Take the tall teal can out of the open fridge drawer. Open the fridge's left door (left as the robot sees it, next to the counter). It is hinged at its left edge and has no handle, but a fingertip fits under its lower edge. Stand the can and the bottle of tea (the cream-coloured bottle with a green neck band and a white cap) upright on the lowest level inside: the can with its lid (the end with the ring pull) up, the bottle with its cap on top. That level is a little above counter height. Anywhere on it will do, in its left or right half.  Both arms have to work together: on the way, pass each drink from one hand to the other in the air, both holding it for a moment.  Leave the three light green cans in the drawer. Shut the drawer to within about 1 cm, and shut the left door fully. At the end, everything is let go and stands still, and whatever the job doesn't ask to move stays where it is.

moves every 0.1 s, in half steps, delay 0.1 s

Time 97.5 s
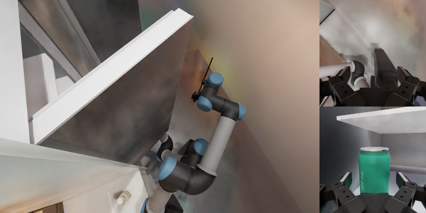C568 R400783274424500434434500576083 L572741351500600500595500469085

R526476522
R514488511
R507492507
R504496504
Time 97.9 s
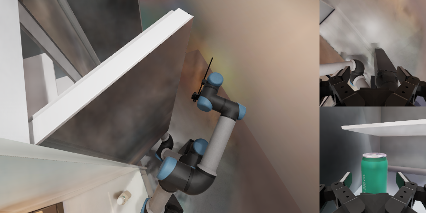C568 R404780277424500434434500576083 L572741351500600500595500469085

R503496503
hold
hold
hold
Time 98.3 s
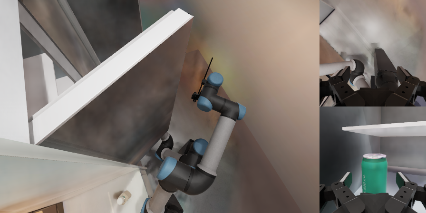C568 R404779278425500434434500575083 L572741351500600500595500469085

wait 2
R500502503
R504500516
R513500532500496500500
R524498558500494500500
R537496582500492500500
R554494607500488500500
R572492630500486500500
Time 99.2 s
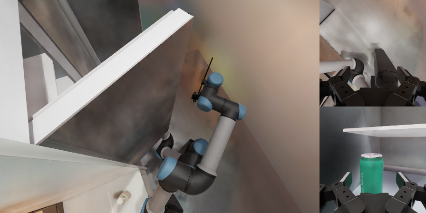C568 R407779284426500433433499574083 L572741351500600500595500469085

R592490649500484500500
R613488665500482500500
R636488679499482499500
R660486686499480499500
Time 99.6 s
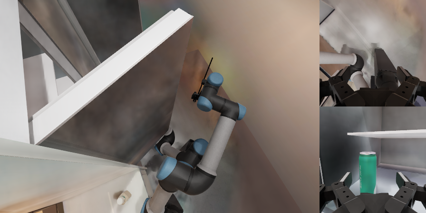C568 R417777301430500428428499570083 L572741351500600500595500469085

R685486691499478499500
R648488646499482499500
R669488645499482499500
R691486646499482499500
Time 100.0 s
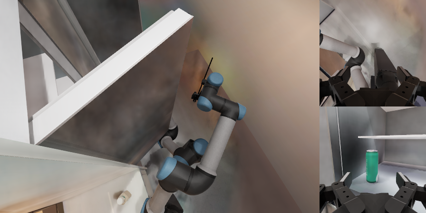C568 R439775324437500422422499563083 L572741351500600500595500469085

R727484654499480499500
R686488622499484499500
R710486620499482499500
R733484614499480499500
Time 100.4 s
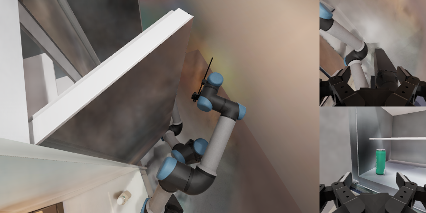C568 R463773340443500418418499557083 L572741351500600500595500469085

R689488588499484499500
R718486589499482499500
R741484583499482499500
R694488565500486500500
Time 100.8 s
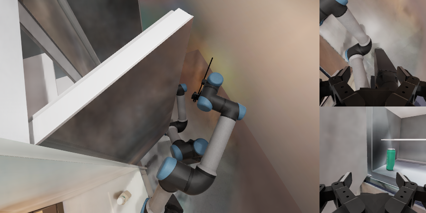C568 R489772352450500414414500550083 L572741351500600500595500469085

R722486562500484500500
R741484555500482500500
R766482549499482499500
R714486537499486499500
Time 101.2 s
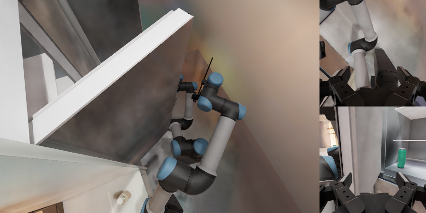C568 R512770358455501411411499545083 L572741351500600500595500469085

R718486527497486500500
R718486518497486500500
R725486511497484500500
R723486504499484501500
